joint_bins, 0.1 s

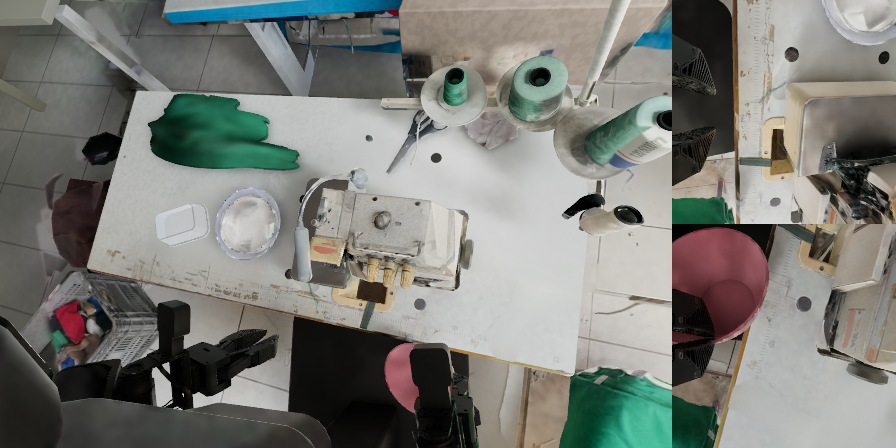R joints 70 -13 6 -149 -12 59 -20, 33 -223 125, 25 -6 -97, 12 -99 9, 2. L joints 55 54 -21 -141 59 24 32, 82 113 143, 32 -38 -87, -17 -92 34, 31. Camera 154 -211 858, 20 26 -94, 5 -96 -26

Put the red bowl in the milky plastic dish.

123 131 126 127 121 137 128 0 128 128 128 128 128 128 128 87
